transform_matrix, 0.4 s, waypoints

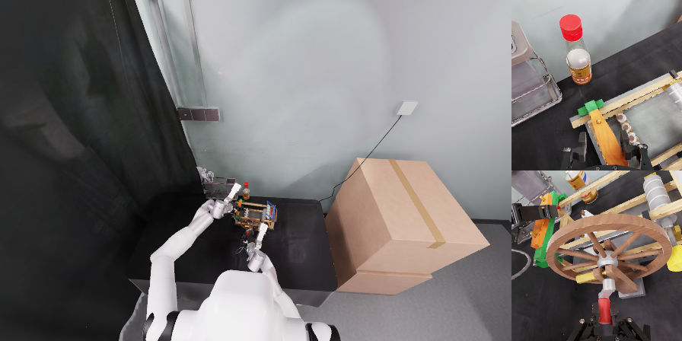R 495 33 66, 78 27 -56, -6 -86 -50, 13. L 657 104 124, 61 -31 -73, -45 -89 0, 44. Camera -54 -29 1213, 69 3 -73, 7 -100 3
right matrix: 0.617 -0.064 0.784 0.495 -0.429 -0.863 0.267 0.033 0.659 -0.501 -0.560 0.066; gripper: 0.013
left matrix: 0.654 -0.451 0.608 0.657 -0.327 -0.893 -0.310 0.104 0.683 0.004 -0.731 0.124; gripper: 0.044

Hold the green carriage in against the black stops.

right matrix: 0.619 -0.059 0.783 0.496 -0.427 -0.862 0.272 0.045 0.659 -0.503 -0.559 0.099; gripper: 0.000
left matrix: 0.653 -0.450 0.609 0.657 -0.326 -0.893 -0.310 0.104 0.684 0.004 -0.730 0.124
